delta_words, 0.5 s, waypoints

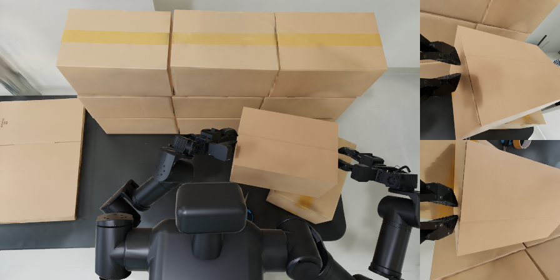R 489 1062 342, -39 74 55, 15 -53 83, 18. L 113 1070 410, 69 64 34, -13 57 -81, 18. Camera 1444, 2 94 35, 100 -2 0

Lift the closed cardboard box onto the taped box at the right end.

R right 23 up 3 near 8 cw 2 tipright 1 open 1 L right 40 up 3 near 4 cw 3 tipright 2 close 1
